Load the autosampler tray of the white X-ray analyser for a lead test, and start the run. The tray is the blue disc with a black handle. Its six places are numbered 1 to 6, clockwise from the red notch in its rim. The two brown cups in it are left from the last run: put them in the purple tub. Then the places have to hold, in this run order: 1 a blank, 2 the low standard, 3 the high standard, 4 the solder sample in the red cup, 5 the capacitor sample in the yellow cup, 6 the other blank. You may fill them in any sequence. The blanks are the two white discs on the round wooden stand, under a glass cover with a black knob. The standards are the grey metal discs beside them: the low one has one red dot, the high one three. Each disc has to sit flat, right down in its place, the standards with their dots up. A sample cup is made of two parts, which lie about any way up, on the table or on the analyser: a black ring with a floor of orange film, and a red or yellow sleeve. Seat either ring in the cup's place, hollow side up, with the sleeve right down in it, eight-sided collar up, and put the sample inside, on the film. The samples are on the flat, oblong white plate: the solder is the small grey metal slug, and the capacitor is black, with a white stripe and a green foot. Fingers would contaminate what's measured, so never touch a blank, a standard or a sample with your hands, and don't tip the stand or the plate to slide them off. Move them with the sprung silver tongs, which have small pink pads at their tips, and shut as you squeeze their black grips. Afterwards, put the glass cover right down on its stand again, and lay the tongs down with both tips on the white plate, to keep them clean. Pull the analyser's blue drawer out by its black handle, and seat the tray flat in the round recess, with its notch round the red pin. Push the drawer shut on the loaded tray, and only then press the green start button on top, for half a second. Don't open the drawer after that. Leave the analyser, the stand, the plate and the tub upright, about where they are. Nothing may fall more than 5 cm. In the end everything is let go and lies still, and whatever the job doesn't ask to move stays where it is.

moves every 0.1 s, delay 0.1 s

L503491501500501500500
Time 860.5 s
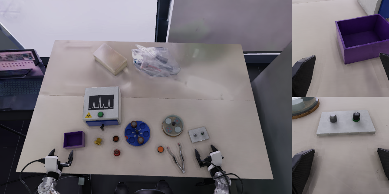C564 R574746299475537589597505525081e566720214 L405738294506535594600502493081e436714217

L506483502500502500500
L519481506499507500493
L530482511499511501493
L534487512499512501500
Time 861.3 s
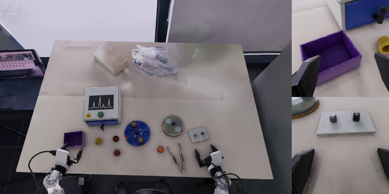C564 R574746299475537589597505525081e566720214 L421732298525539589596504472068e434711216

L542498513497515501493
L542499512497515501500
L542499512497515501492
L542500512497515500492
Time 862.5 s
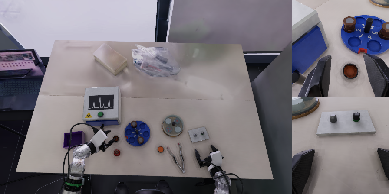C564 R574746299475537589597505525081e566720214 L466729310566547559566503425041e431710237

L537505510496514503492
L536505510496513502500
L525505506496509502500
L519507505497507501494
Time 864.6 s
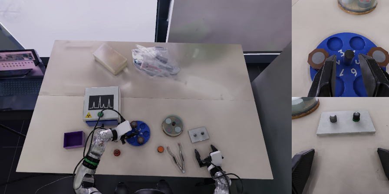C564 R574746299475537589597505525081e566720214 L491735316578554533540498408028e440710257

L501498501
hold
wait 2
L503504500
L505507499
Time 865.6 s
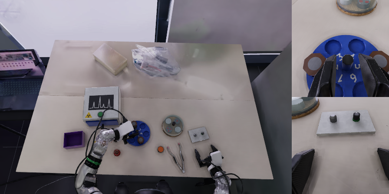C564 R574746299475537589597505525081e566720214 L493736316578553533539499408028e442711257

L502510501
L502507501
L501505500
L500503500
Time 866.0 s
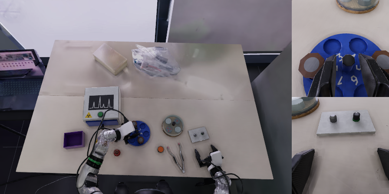C564 R574746299475537589597505525081e566720214 L494739317578553533539499408028e443712257

L499501500500500500472
L499502500500500500472
L500501500500500500487
L500501500500500500487
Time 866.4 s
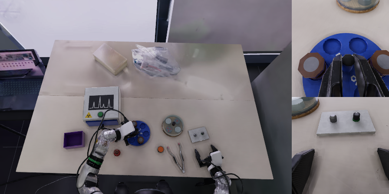C564 R574746299475537589597505525081e566720214 L494739317578553533539499408014e443712257

L500501499500500501487
hold
hold
hold
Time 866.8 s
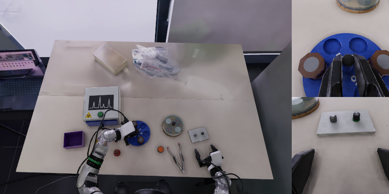C564 R574746299475537589597505525081e566720214 L494739317578553533539499408014e443712257

hold
L499500497500497500490
L500498494500495500490
L499497488499491500490
L499497485499489499490
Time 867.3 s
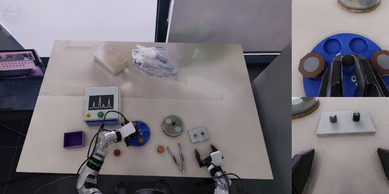C564 R574746299475537589597505525081e566720214 L494739316576554537543501410014e443713255

L500497488499492499490
L500497491499493499490
L501498492499494499490
L501498491500493498490
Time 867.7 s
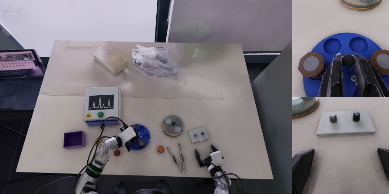C564 R574746299475537589597505525081e566720214 L493739312571555544552501415014e441716250

L501498492500494498490
L502499492500495499490
L502500492499495499490
L502501492499495499490
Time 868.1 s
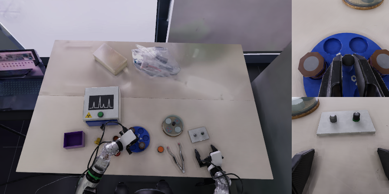C564 R574746299475537589597505525081e566720214 L493739309568554550559501419014e442718247

L502501494499497498490
L501501496
L501501498
L502501498
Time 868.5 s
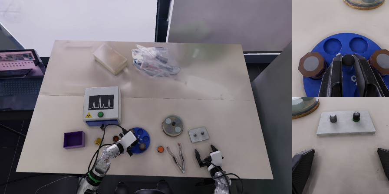C564 R574746299475537589597505525081e566720214 L493739308566554552562501421014e442719245

L502501498
L502501498
L501501498
hold
hold
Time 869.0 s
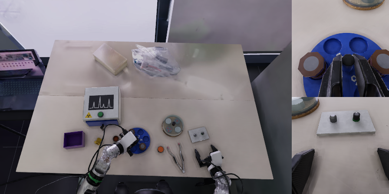C564 R574746299475537589597505525081e566720214 L493739308566554552562500421014e442719245

L501500499500500500515
L500500499500500500515
L500500500500500500511
L501498501
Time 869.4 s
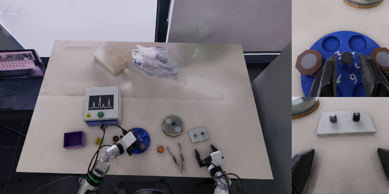C564 R574746299475537589597505525081e566720214 L493740307566554551562499421027e442719244

L501498502
L501498502
L498491499
L495485496
L491474494
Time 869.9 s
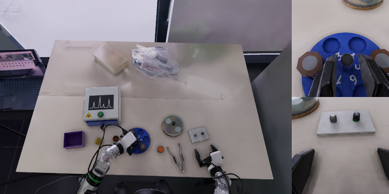C564 R574746299475537589597505525081e566720214 L493738307567554552562499421027e442718245

L487469493
L481473505497499503517
L478482516495499506517
L478491521494498506510
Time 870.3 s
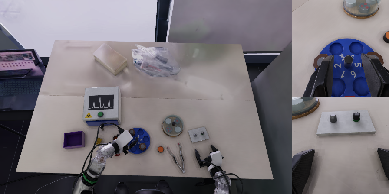C564 R574746299475537589597505525081e566720214 L489728307566555551561501421039e439715248

L484500513494498504500
L488507508491498507500
L488510508489499512500
L490514506489498511500
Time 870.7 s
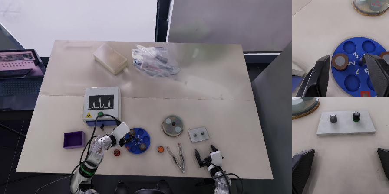C564 R574746299475537589597505525081e566720214 L485726313561563548561501421044e438709255

L493518502491498508500
L496516501494498505500
L497511504497498505500
L497510504498498505500
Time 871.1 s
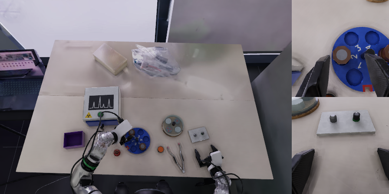C564 R574746299475537589597505525081e566720214 L484731313556572541561498421044e439706260

L497510505498498505500
L496509505498498504500
L496506505499498503500
L496503504500498502500
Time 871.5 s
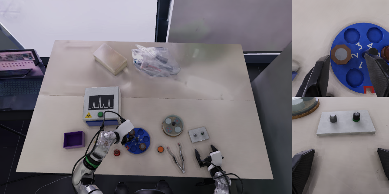C564 R574746299475537589597505525081e566720214 L485734313553575539561498421044e440706261

L496500504
L496499504e497495501
L496499504
L498499502
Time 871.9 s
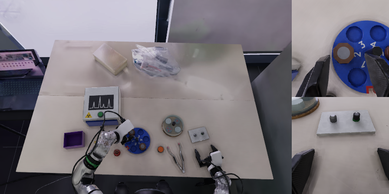C564 R574746299475537589597505525081e566720214 L484735314552576539562499421044e440706261

L498499502
L498499502
L498499502
L499499502
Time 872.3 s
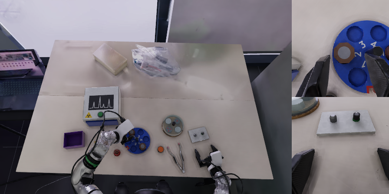C564 R574746299475537589597505525081e566720214 L484735314551576540562499422044e440705261

hold
hold
hold
hold
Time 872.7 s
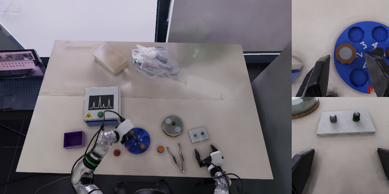C564 R574746299475537589597505525081e566720214 L484735314551576540562499422044e440705261

hold
L501505502
L502509503
L503510504
L503510504
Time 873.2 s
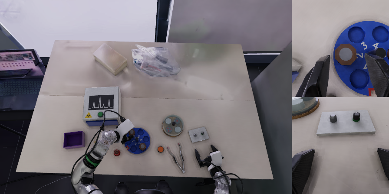C564 R574746299475537589597505525081e566720214 L485736315552576540562498422044e440705261

L502510503
L501510503
L502510502
L502509502
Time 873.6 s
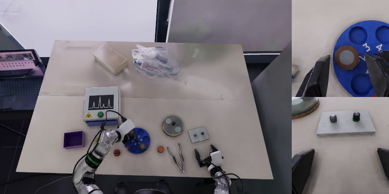C564 R574746299475537589597505525081e566720214 L485739316552576540562498422044e441706261

L501506501
L500504501
L500503501500501501460
L500502500500501501460
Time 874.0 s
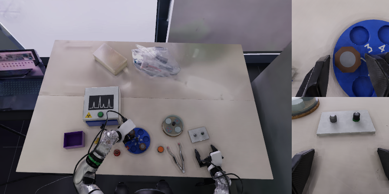C564 R574746299475537589597505525081e566720214 L486741316552576540562499422037e441707261

L500501500500501501471
L500501500500500500471
L500501500500500500471
hold
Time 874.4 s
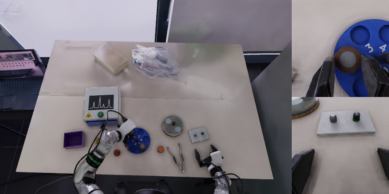C564 R574746299475537589597505525081e566720214 L486741316552576540562499421030e441707262

hold
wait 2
L500498500
L500496501
L500492501
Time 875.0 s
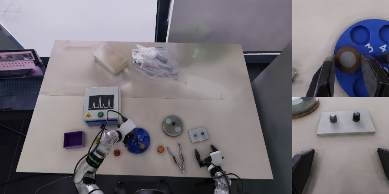C564 R574746299475537589597505525081e566720214 L486741316551576540562499421030e441707262

L500487502
L501479502
L501473502502500498490
L502468500506501493490
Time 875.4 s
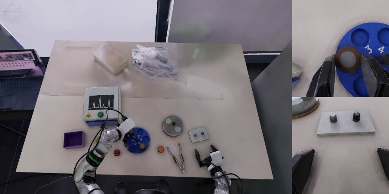C564 R574746299475537589597505525081e566720214 L485737317550577540562500422030e441706262

L502464500510501488490
L502463500513501484490
L502463501515501483490
L490462501515499483490
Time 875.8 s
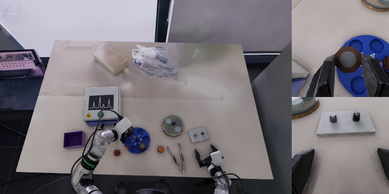C564 R574746299475537589597505525081e566720214 L485728317559565547563499422030e439706259

L479460500516498483490
L469465499512496488490
L466470498509496492490
L465475497507496496490
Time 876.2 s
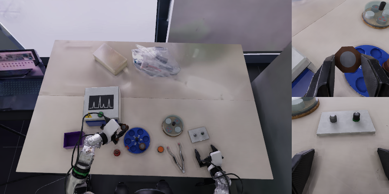C564 R574746299475537589597505525081e566720214 L477719316566548557566498425031e434708250

L463480496504496497490
L462482497503495498490
L462483497502495498490
L462485496502495498490
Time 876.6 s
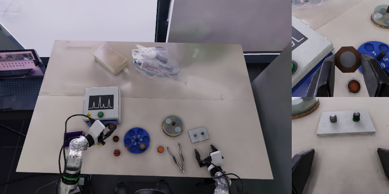C564 R574746299475537589597505525081e566720214 L463714315563545563571499430031e430705244

L460484496502495499490
L460485496502495499490
L459485497502495500490
L458486496502494500490
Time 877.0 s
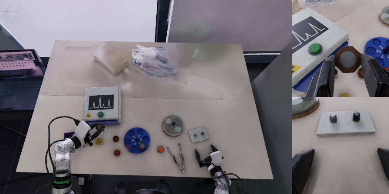C564 R574746299475537589597505525081e566720214 L450710314560544567575498434031e427702240

L458486496501494501490
L458487496501494501490
L457489496500494501490
L457491495500494501490
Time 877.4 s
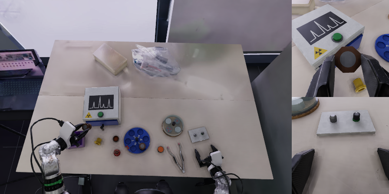C564 R574746299475537589597505525081e566720214 L436707313555544571579498439031e425698239

L459501495496495504490
L461510495493495507490
L469515496491496507490
L480526496488498508490
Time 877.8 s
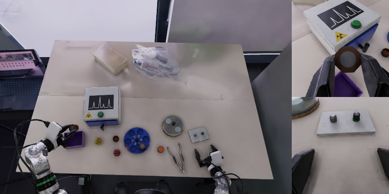C564 R574746299475537589597505525081e566720214 L422709312548550572583498445031e424694240

L489534497486499510490
L494529497488500509490
L496529498489500508490
L497533499489500507490
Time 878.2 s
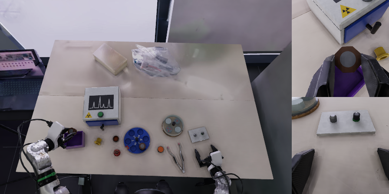C564 R574746299475537589597505525081e566720214 L418719311543564564584498446031e425693243

L497536499489500507490
L497524498493500506490
L497519498496500504490
L498516499498500503490
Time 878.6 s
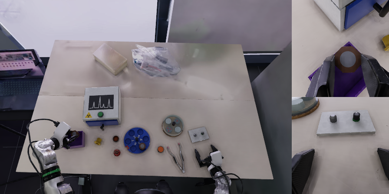C564 R574746299475537589597505525081e566720214 L418730311538573557584498446031e426695245

L498517500
L497513500
L497510500499500501490
L497507500
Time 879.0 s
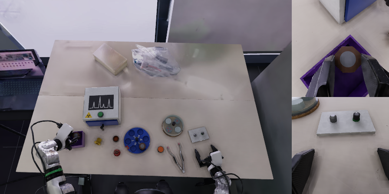C564 R574746299475537589597505525081e566720214 L418736311537575555584498446031e427697246

L498507500
L499507500500500501490
L498506501
L498506500500500502490
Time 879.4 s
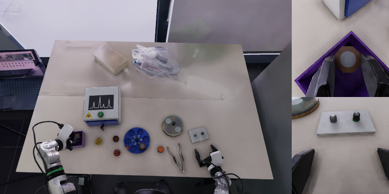C564 R574746299475537589597505525081e566720214 L418739311537575554584498446031e427698247

L498503500
hold
L499498500
L499498501
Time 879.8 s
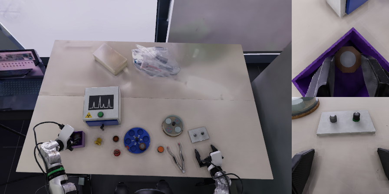C564 R574746299475537589597505525081e566720214 L418741311536576554584498446031e428699247

L499498501
L499498501
L498498500
L498498500
L499498500
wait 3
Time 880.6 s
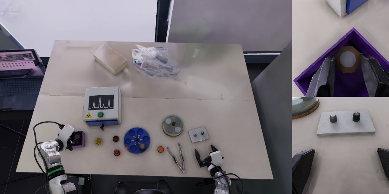C564 R574746299475537589597505525081e566720214 L418741311536576554584499445031e428698247

hold
L500500500500499500514
L500500500500499500508
L500499501500500499506
L500499501
hold
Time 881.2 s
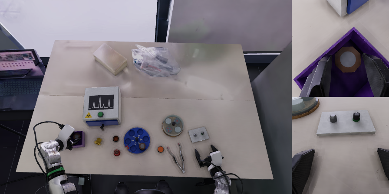C564 R574746299475537589597505525081e566720214 L417740311535576554584500446039e428698247

L501502499
L500493498
L499484497
L499471496504500497500
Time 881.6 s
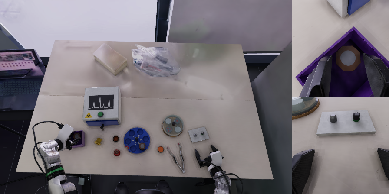C564 R574746299475537589597505525081e566720214 L417739310535577554584500446039e427698246

L500462497508500494500
L513468499514501491500
L525477500517503489500
L536485501515504491500
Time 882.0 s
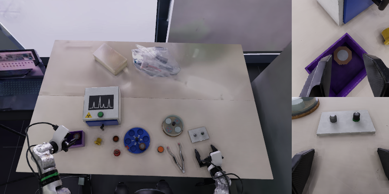C564 R574746299475537589597505525081e566720214 L418731308540570559584498445039e425696241

L541487501511504494500
L542490500508504496500
L542494498505504497505
L542496497504504497505
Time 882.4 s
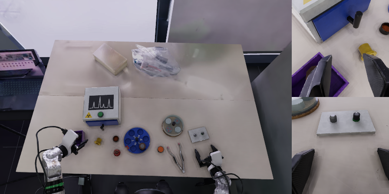C564 R574746299475537589597505525081e566720214 L432729306548561563580498441040e425700233

L541497496503505498500
L541498495503504498500
L540499495503504498500
L541501494502504498500
